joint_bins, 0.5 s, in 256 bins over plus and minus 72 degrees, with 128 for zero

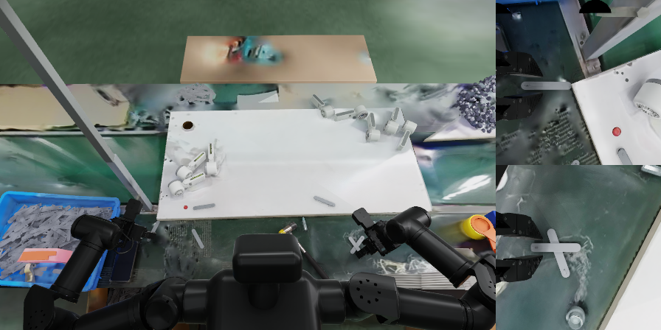R joints -89 -103 105 -131 -91 71 -11, 219 -427 -2, 1 0 -100, 46 -89 0, 27. L joints 55 71 51 -122 70 70 -7, 315 444 2, 25 -9 -96, -35 -94 0, 28. Camera -98 33 1222, 52 0 -86, -2 -100 -1

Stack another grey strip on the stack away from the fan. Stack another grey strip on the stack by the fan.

129 130 130 130 129 126 128 6 128 128 125 129 127 124 129 3
